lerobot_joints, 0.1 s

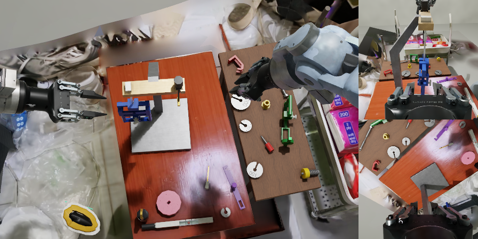R joints 74 40 -119 109 -82 34 16, 472 -166 358, 22 37 -90, -79 60 5, 23. L joints -2 -34 46 -75 -48 -5 69, 486 134 308, -5 -87 -50, -100 6 0, 38. Camera 108 6 1352, 30 -4 -95, -13 -99 0
{"right_j1.pos": 74.4, "right_j2.pos": 40.1, "right_j3.pos": -119.0, "right_j4.pos": 108.9, "right_j5.pos": -82.3, "right_j6.pos": 34.4, "right_j7.pos": 15.9, "right_grip.pos": 22, "left_j1.pos": -1.8, "left_j2.pos": -34.4, "left_j3.pos": 45.5, "left_j4.pos": -74.6, "left_j5.pos": -48.1, "left_j6.pos": -5.0, "left_j7.pos": 69.4, "left_grip.pos": 36}

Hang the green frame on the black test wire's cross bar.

{"right_j1.pos": 74.4, "right_j2.pos": 40.6, "right_j3.pos": -123.4, "right_j4.pos": 110.1, "right_j5.pos": -75.7, "right_j6.pos": 32.1, "right_j7.pos": 8.6, "right_grip.pos": 22, "left_j1.pos": -1.8, "left_j2.pos": -34.4, "left_j3.pos": 45.5, "left_j4.pos": -74.6, "left_j5.pos": -48.1, "left_j6.pos": -5.0, "left_j7.pos": 69.4, "left_grip.pos": 37}
